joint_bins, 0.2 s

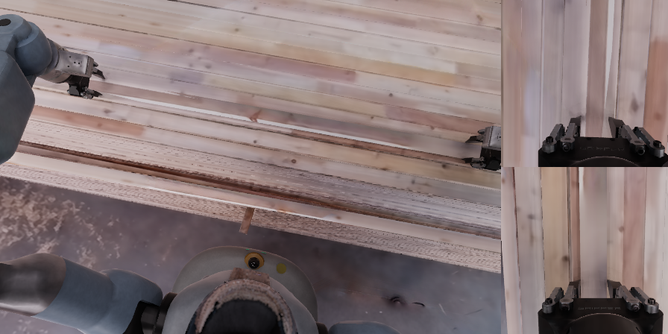R joints -73 -58 18 88 58 11 -53, 489 -459 804, 25 0 -97, 97 0 25, 40. L joints 73 62 -15 -88 -62 -14 52, 486 463 806, 26 -1 -96, -96 -1 -26, 40. Camera 140 8 1628, 25 5 -97, 19 -98 0

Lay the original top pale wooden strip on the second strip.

138 125 125 130 130 130 116 0 118 131 131 126 127 127 139 0
